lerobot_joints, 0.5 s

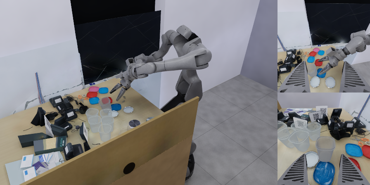R joints -73 -35 -15 -137 75 -60 -57, 519 -134 133, 74 12 -66, 18 -98 2, 106. L joints -70 62 148 -113 -82 5 -46, 466 17 402, 6 -83 -55, -100 -7 0, 118. Camera 897 1481 1294, -28 -77 -56, -94 34 0
{"right_j1.pos": -73.3, "right_j2.pos": -35.2, "right_j3.pos": -15.3, "right_j4.pos": -137.1, "right_j5.pos": 75.3, "right_j6.pos": -59.6, "right_j7.pos": -57.3, "right_grip.pos": 88, "left_j1.pos": -69.9, "left_j2.pos": 61.9, "left_j3.pos": 148.0, "left_j4.pos": -112.7, "left_j5.pos": -81.6, "left_j6.pos": 4.5, "left_j7.pos": -45.5, "left_grip.pos": 98}

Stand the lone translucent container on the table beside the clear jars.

{"right_j1.pos": -72.2, "right_j2.pos": -32.4, "right_j3.pos": -15.2, "right_j4.pos": -136.3, "right_j5.pos": 76.7, "right_j6.pos": -61.0, "right_j7.pos": -61.3, "right_grip.pos": 90, "left_j1.pos": -69.9, "left_j2.pos": 61.9, "left_j3.pos": 148.0, "left_j4.pos": -112.7, "left_j5.pos": -81.6, "left_j6.pos": 4.5, "left_j7.pos": -45.5, "left_grip.pos": 99}
